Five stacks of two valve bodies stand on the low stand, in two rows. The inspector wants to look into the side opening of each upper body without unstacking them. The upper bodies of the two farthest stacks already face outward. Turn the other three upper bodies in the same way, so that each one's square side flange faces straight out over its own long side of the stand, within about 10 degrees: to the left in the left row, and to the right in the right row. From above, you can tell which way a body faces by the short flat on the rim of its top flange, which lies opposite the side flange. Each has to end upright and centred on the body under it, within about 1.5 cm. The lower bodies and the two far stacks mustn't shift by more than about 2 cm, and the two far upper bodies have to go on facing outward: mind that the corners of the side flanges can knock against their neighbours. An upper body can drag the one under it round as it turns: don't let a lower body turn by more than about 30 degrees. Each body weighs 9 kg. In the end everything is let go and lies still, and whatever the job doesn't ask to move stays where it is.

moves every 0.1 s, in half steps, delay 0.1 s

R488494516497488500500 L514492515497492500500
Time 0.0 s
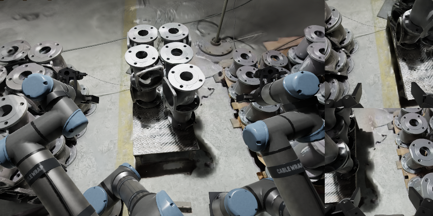C556 R593663369499588547600501500087 L415663369501588548600500497087

R477486536496476499500 L526486531497484500500
R451476572489442498500 L556474564490460499500
R430466606484412497500 L582464595486438498500
R414466627480382493500 L604462619480412496500
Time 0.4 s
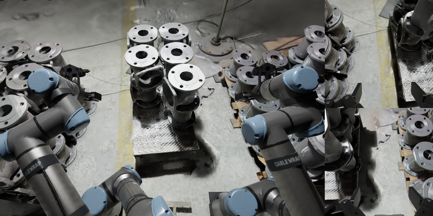C556 R589661374493590544599501514087 L419661373497589545600500507087

R431474604482400493500 L588468603484422497500
R430476609481388491500 L602470615481406494500
R430480609482378487500 L613474626479388490500
R428482614480362483500 L625478637476368485500
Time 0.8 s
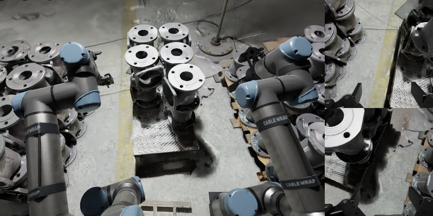C556 R581658386480593531585500552087 L428658384487593535593499537087

R424484619483350477500 L635482646476354479500
R424488619485342474500 L645488654475340473500
R424490619489338472500 L654494665478332468490
R423492616494336471500 L661498671482324463490
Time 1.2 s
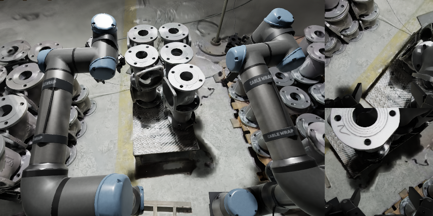C556 R571656402477597508533500594087 L443655401481597516559498581087

R426496616499336470500 L669506678486324461490
R426496616505336470500 L675512683491324461490
R426498616509336471500 L670520679496340465495
R426500619514336472500 L661526671499358467500
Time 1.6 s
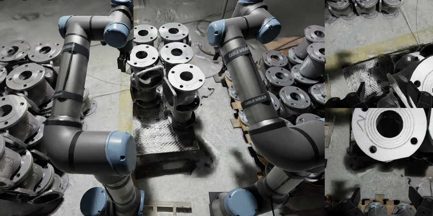C556 R562655416489599496465500594087 L459654419489599502502498600077

R425502620519336474500 L634528639500390476500
R424502622524334478500 L601526606502424483500
R420504626527334484486 L566520565501454490500
R417504632529334488486 L537512537500476494500
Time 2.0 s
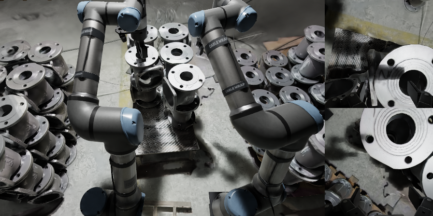C556 R554655430500600502414499550087 L474657435499600500459499591077

R410506641532336493486 L521508518500488497500
R405510650534336498490 L511504509
R402514650530350502500 L505502504
R402518650527362505500
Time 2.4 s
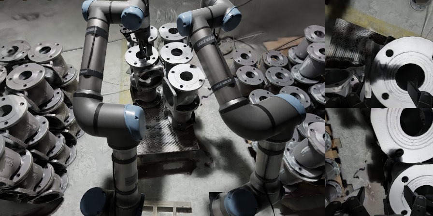C556 R545656444498599513400499492073 L477658437500600500454500589077

R418518622520394507500
R439516595515422505500
R462512562510452504500
R479508537506472502500
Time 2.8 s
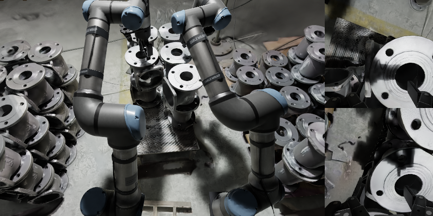C556 R534658461487597519417500444073 L477658438500600500454500589077

R489506519503486503500
R494504510502494501500
R498502506
R499502504
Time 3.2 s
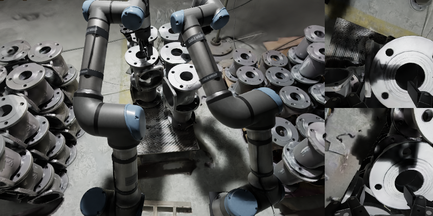C556 R532658463486597519420500440073 L477658438500600500454500589077

hold
hold
hold
hold
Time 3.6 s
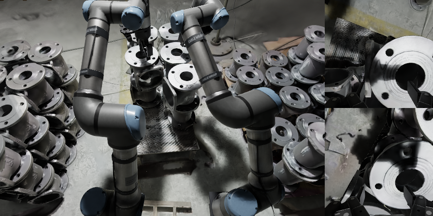C556 R532658463485597519420500439073 L477658438500600500454500589077

hold
R500506500 L501506498
R500512500 L503516497
R497528503 L505534497
R496540505 L507550495
R495550506 L507562495
R493558508 L505568497
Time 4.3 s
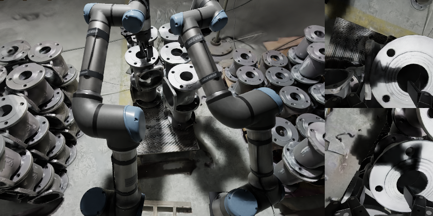C556 R532662464486597519420500440073 L477662437500600500454500589077

R491556508 L504562498
R489550509 L504556501
R484536510 L509540508
R478522510 L513526516500502500500
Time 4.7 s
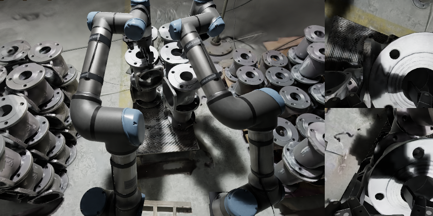C556 R531669465485597519420500440073 L478669437500600500454500589077

R481512507498512499500 L511514515500514500500
R485508505497522497500 L508510512500526500500
R493504499495536496500 L501506508500540500500
R502502491493548496500 L494504500500552500500
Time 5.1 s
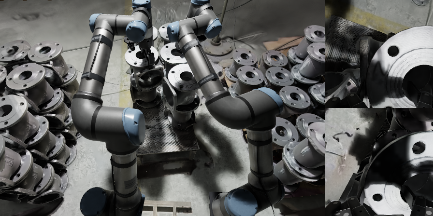C556 R529671466487597519418500443073 L479671438500600500458500591077

R507502485493556496500 L487502497500558500500
R511500481490560496500 L482502493500562500500
R514500478490562496500 L477500490500564500500
R514498475490564496500 L475500489500566500500
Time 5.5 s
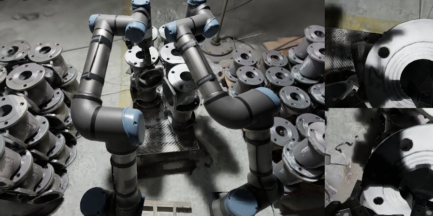C556 R530671465492598518407500462073 L478672438500600500480500598078

R514500472490564496500 L475500489500566500500
R512500471489564498500 L472500489500568500500
R509500468489564498500 L470500492500568500500
R510500467490564499500 L467500495500568500500
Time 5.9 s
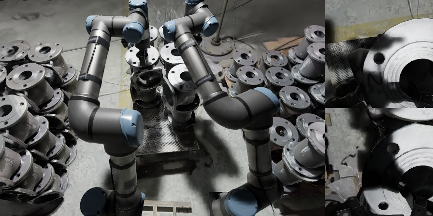C556 R532671462498599515401500488074 L475672437500600500508500600078

R509500468490566499500 L467500498500566500500
R500500500500500500500 L500500500500500500500
R500500500500500500500
R497500516503488500500 L503500500500492500500
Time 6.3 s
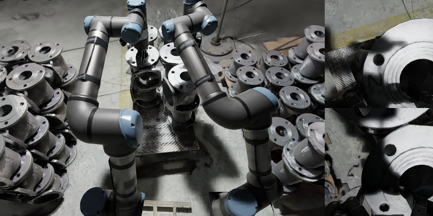C556 R532671459501599512400500507074 L473672437500600500518500598078

R495500524502492501500 L504500501500490500500
R496500523 L504500501500494500500
R497500519
R498500514
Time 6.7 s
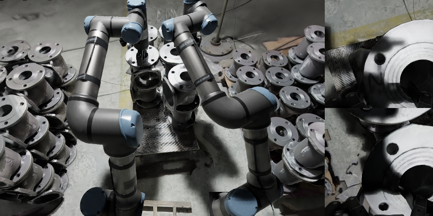C556 R532671461500599513400499504074 L474672437500600500515500599078

R498500514
R498500514
R498500509
R499500507
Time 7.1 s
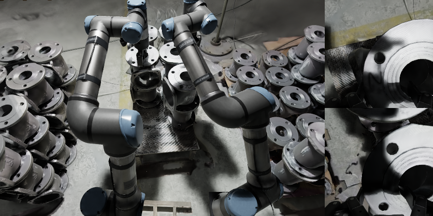C556 R532671462500599512400499504074 L474672437500600500514500599078

R499500507
R500500506
R499500504
R499500504
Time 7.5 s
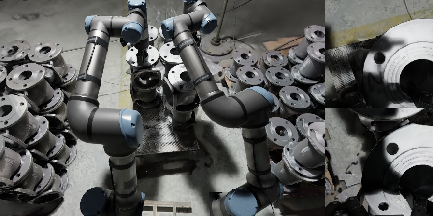C556 R532671462500599512400499504074 L474672437500600500514500599078

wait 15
L498500499500504500500
R497500503501502498500 L498500499500510500500
R500500497500514497500 L491500498500524500500
R501502490497524497500 L484500497500538500500
R504502480496538499500 L477500499500550500500
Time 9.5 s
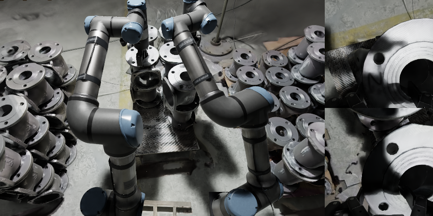C556 R531671462500599512400499505074 L474672437500600500518500598078

R506502471493548499500 L472500499500558500500
R505500467492556501500 L470500501500562500500
R504500464492560501500 L469500502500566500500
R500500500500500500500 L500500500500500500500
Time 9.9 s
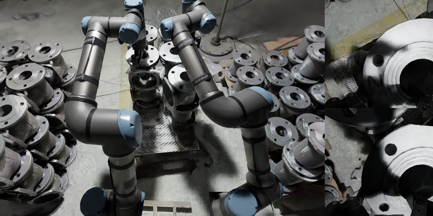C556 R532671460502599511402500520074 L471672437500600500540500592078

L500500500500500500500
R500500516501490498500 L506500500500488500500
R500500516503486500500 L506500500500492500500
R498500517503486500500
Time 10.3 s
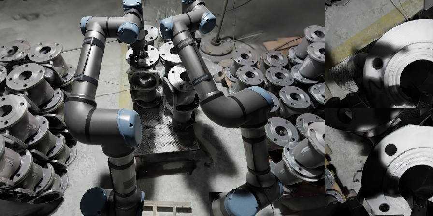C556 R532671460502600510403500526074 L470672437500600500544500590077

R500500513503490500500
R499500510
R499500507
R499500504
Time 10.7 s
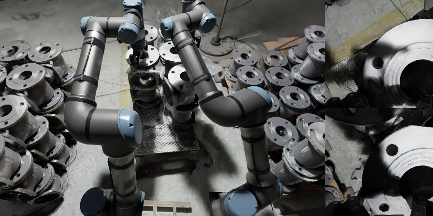C556 R532671461502599510402500521073 L470672437500600500543500590077

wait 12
R498500490 L497502500500506500500
R498500477 L496502499500512500500
R497500461 L489502501500528500500
R496500444 L485502503500540500500
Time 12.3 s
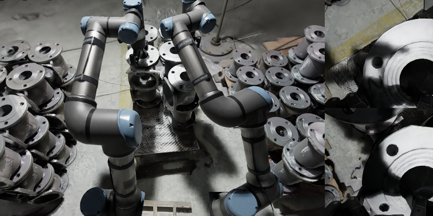C556 R532671461502599511402500520073 L470672437500600500544500590078

R495496448 L478502504500552500500
R497496455 L472502505500558500500
R498496466 L469500508500562500500
R498496475 L470500511500564500500
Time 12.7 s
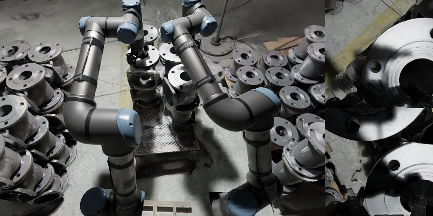C556 R531671455502599511402500520074 L467672438500600500563500578078

R500496479 L470500514500566500500
R499496480 L471500515500566500500
R498496477 L472500518499566502500
R498496477 L472500518499566502500
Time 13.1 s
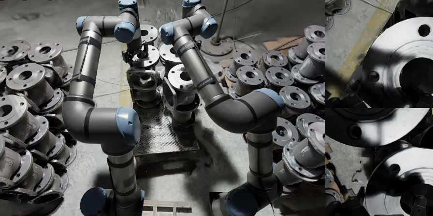C556 R532671453502599511402500521074 L465672439500600500580500560078

R497496479 L472500520499566502500
R497496479 L473500522500566500500
R497496485 L476500524500566500500
R499496489 L478500526500566500500
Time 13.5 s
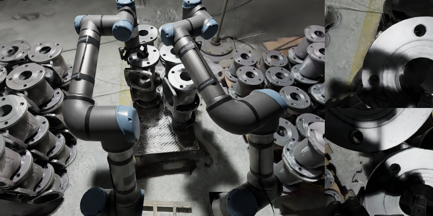C556 R532671452502599511402500521074 L462672441500600500593500537078

R503496505497496500500 L479500527500566500500
R507496519498494499500 L481500528500566500500
R511496533503470500500 L482500530500566500500
R500500500500500500500 L500500500500500500500
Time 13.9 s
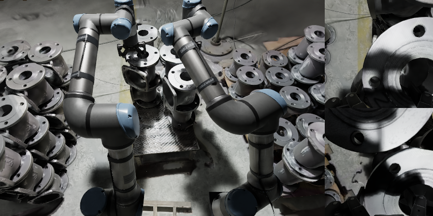C556 R532671452502599511402500519074 L460672444500600500599500514078

R500500500500500500500
R497498492500506500500 L505500485500490500500
R498496493 L505500485500490500500
R500494494 L503498487
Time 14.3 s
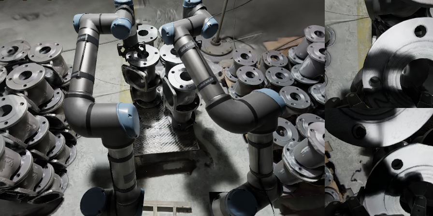C556 R532671453502599511402500518074 L460672444500600500599500512078

R500496494 L502498489
R500496497 L501498490
R500496497 L502498491
R500498497 L501498493
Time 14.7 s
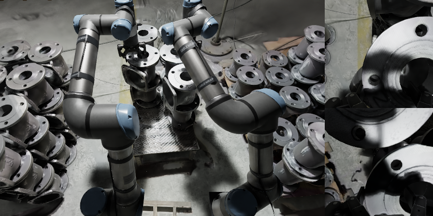C556 R532671453502599511402500518074 L460672444500600501599500514078

L501498493
L501498493
L501498493
L500498494
L500498494
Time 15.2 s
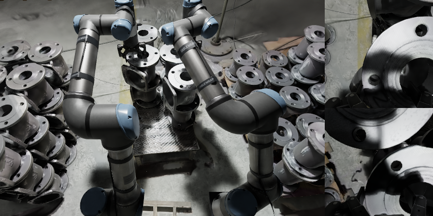C556 R532671452502599511402500518074 L460672444500600501599500514078

L500498494
R498500496 L492498503
R497500492 L484496513
R495500488 L473496522
R495500485 L464494532497500500500
R494500489 L464498530
R494500492497500500500 L469500524
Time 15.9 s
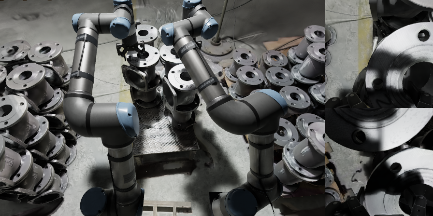C556 R532671452502599512402500518073 L458671446500600500599500514078

R492500491 L473500516
R494500489 L475502510
R492500488 L478502507
R500500500500500500500 L500500500
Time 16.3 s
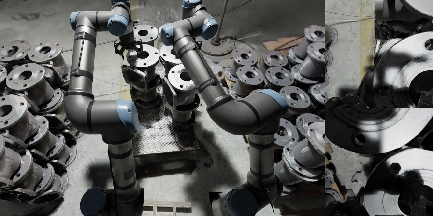C556 R531671451502599511402500518073 L455671448500600499599500514078

L500500500
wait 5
R503500503
R506500505 L500502500
R511500520500486500500 L502504501
R518500534503472500500 L503504503
R515504553506442500500 L500504506
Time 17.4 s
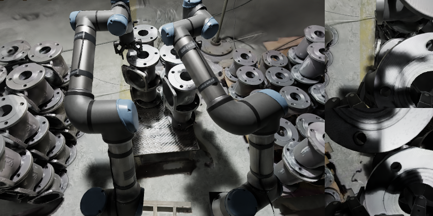C556 R532670451502599512401500517073 L455671448500600499599500514078

R513506567511418499500 L498504506503500500500
R500504574516396503500 L492502506
R491504574520384504500 L488500505
R479504564517392504500 L485498505
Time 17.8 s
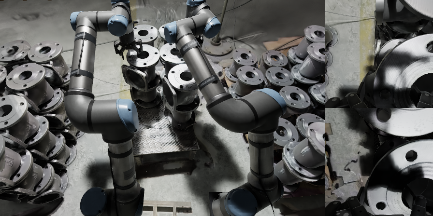C556 R534670458498599515401500487073 L455672449500600499599500514078

R473504553516404506500 L480498504
R470504540510434504500 L476498506
R468504531506460502500 L474496506
R477504517502494501500 L474496506
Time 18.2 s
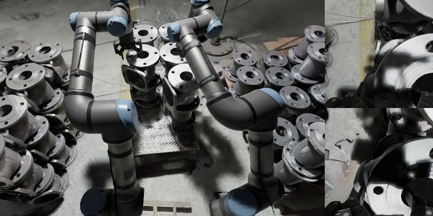C556 R531670465489597519414500449073 L454672449501600500599499514078

R486504507498518499500 L478496504
R495506496494538498500 L490498502
R504506490491550495500 L503498497
R507506485490558496500 L512498486500482500500
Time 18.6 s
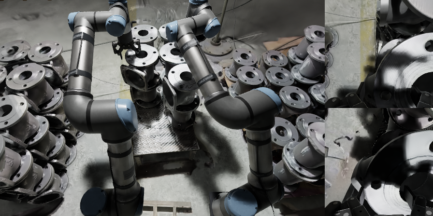C556 R529670466489597520413500452073 L453672449500600500599500514078

R511504481488562495500 L519498474500464500500
R511504478487564497500 L525498458500434500500
R512504474487566497500 L529496448500410500500
R511504472489566498500 L534496442500390500500
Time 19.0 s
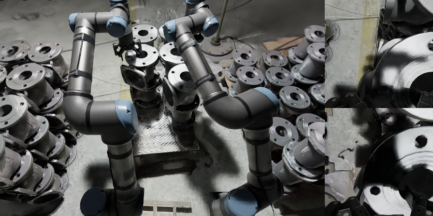C556 R531670464496599517402500478073 L455672446500600500595500532078

R512506471489566498500 L540496442500378500500
R511506469490566499500 L548496444500370500500
R506504468490566499500 L554496449502366501500
R505504467490568502500 L561496457502364501500
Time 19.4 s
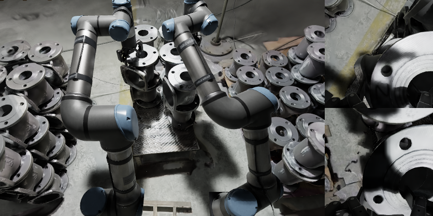C556 R532670461500599513400500502074 L459672440500600499572500569078

R503500466490568502500 L567496465502364501500
R500500466490568502500 L568496477502366501500
R499498465489566504500 L570496486501368498500
R496498465490566505500 L561498494501390498500
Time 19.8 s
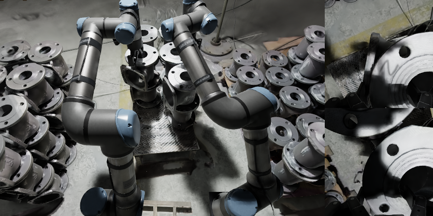C556 R533671457503600509405500530074 L467672436500600500523501597078

R495500466489566506500 L551498502501408498500
R492502467490566505500 L536498504501438498500
R491500468490566505500 L522500506500462500500
R491500474493556505500 L513498503500480500500
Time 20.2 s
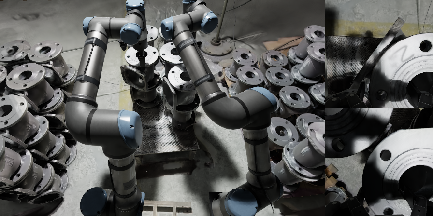C556 R532671453502600504416500554074 L473672436500600500483500599078

R490500478495546503500 L507500501500490500500
R493500486496532502500
R495500490497520503500
R500500500500500500500
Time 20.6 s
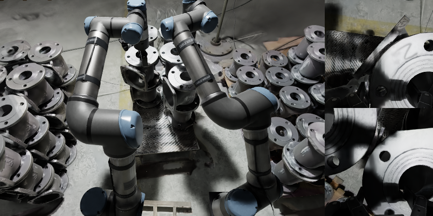C556 R531671451501600502427500568074 L474672436500600500477500597078

hold
hold
hold
hold
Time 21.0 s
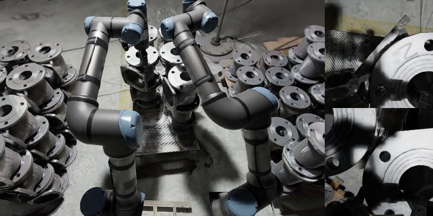C556 R531671450501600502427500568074 L474672436500600500476500597078

hold
hold
hold
hold
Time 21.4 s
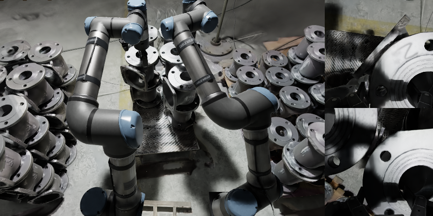C556 R531671451501600502426500568074 L474672436500600500477500597078

R497502492 L503498505
R493504483 L508498509
R497504482501486498500 L514496517500504500500
R500504482503472497500 L520498523500508500500
R509502502507442495500 L514500517500522500500
R519500521511416494500 L506500511500534500500
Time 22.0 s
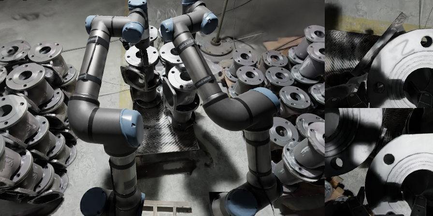C556 R531671449502600502423500564074 L475671437500600500478500598078

R520500541514396493500 L496502505500546500500
R520500554517382493500 L490502499500554500500
R513500564520374496500 L484502497499558502500
R506500569521372497500 L479502497500560500500
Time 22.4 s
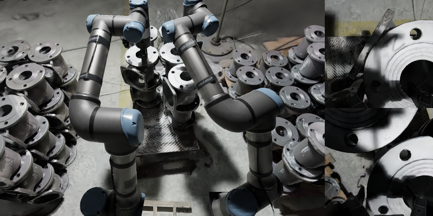C556 R533671453502600509404500528074 L476671438500600500495500600078

R495500570523370501500 L474500496500562500500
R485500569523370504500 L471500496500564500500
R476502561519384506500 L470498498500564500500
R470506553516396506500 L470498501500564500500
